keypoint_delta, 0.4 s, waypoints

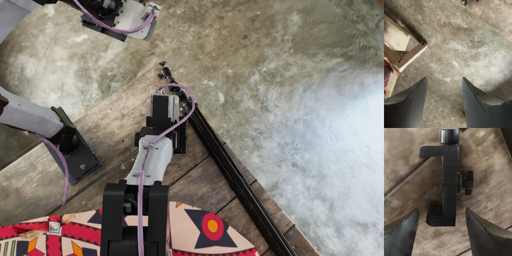R -70 868 238, 2 93 36, 100 -1 -2, 56. L -161 552 439, 38 88 28, -37 43 -83, 43. Camera 893, 0 95 32, 100 0 0

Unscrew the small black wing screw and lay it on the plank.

R500500500540500499460501501 L500500500498502496501498504
